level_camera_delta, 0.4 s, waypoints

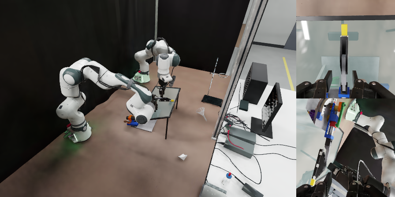R 53 777 1053, 27 23 93, -40 -86 33, 34. L 122 824 1167, 1 100 2, -34 2 -94, 42. Camera 1122, 0 60 80, 100 0 0

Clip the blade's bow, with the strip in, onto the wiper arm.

R500500500500500500499 L510498494499500500458
